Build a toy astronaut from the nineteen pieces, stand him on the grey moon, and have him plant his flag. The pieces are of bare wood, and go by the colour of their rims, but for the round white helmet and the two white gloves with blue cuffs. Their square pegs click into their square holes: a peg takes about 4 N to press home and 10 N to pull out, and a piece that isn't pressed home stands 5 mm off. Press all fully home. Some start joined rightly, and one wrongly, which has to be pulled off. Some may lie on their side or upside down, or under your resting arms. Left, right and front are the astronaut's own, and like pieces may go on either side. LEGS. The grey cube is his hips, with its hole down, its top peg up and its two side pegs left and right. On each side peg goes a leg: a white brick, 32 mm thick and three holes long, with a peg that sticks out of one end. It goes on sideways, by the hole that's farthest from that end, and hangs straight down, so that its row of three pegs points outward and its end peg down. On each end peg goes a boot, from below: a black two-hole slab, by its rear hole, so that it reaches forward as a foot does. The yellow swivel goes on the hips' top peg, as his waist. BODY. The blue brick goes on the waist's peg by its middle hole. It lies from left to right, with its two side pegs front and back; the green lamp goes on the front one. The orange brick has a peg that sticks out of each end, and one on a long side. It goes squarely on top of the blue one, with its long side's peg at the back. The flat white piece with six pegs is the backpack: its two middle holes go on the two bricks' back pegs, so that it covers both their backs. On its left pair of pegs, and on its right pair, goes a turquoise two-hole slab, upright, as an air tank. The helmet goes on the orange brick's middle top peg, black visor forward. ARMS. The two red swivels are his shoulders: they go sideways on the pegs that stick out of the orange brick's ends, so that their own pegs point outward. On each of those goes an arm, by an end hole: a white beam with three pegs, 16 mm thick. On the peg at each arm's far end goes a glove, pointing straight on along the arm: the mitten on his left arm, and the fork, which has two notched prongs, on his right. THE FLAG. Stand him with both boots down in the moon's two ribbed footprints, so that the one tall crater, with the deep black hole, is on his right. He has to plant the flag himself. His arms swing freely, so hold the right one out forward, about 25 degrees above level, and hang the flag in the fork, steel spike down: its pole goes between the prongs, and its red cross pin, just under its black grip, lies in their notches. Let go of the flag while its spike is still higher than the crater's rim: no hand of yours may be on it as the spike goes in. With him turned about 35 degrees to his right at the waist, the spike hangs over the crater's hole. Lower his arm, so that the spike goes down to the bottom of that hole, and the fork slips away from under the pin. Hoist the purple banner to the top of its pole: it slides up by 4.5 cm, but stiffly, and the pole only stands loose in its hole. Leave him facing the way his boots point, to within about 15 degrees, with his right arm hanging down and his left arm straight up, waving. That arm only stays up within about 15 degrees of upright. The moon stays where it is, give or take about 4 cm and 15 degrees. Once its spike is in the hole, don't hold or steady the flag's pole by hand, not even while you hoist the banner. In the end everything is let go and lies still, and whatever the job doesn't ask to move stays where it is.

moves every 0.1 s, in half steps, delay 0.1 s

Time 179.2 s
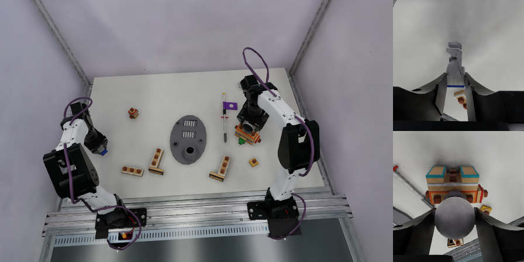C560 R560718382520596519580495440066 L394729363480597517565500576030

R489512503499502506490
R489512503
R491512504
R491512504
R491512504
R489512503
R491512504
R491512504
R489512503
R489512503
R491512504
R489512503
R489512503
R491512504
R495492502
R499474502499500506490
R494468499499500506490
R490464497499500506490
R490470497
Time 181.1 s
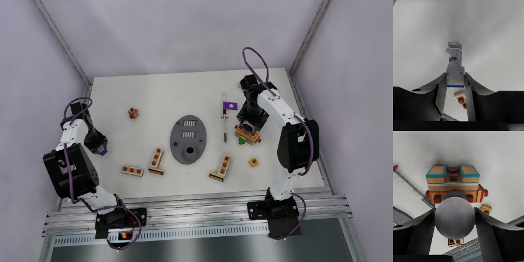C560 R559718382520596518580495440066 L394729363480597517565500576030

R494478499
R493486501
R493486501
R493492501
R495498502
R495498502
R494498499
